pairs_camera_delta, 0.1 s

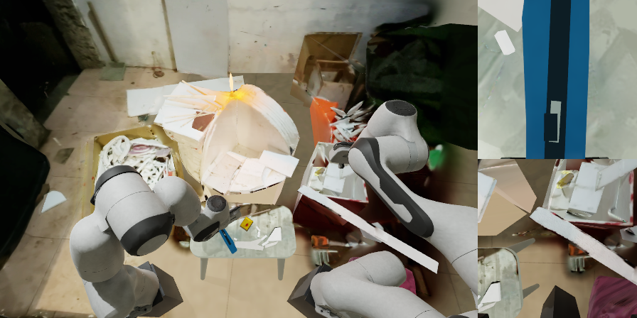R 393 25 860, -1 54 84, 100 8 -5, 78. L -81 309 1139, -1 54 84, -84 46 -30, 28. Camera 1154, 1 -53 -85

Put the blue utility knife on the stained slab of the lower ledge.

R: position x=+0 y=+0 z=+0 rotation rx=-0.1 ry=+0.0 rz=+0.0 | L: position x=-11 y=-32 z=-31 rotation rx=+0.2 ry=+0.1 rz=-0.2 grip=-4
